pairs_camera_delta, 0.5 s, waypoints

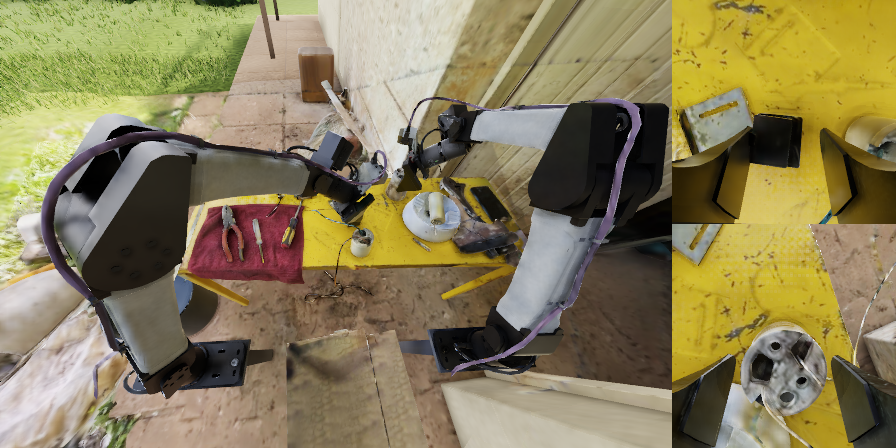R 220 -152 634, -70 19 69, 32 -78 53, 87. L 60 -43 563, 68 20 71, 29 81 -51, 59. Camera 515, 2 -55 -84

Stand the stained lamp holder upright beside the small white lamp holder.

R: position x=-3 y=+2 z=+3 rotation rx=+0.3 ry=+1.3 rz=-0.3 | L: position x=-14 y=-14 z=-42 rotation rx=-1.0 ry=-0.7 rz=+0.5 grip=+1
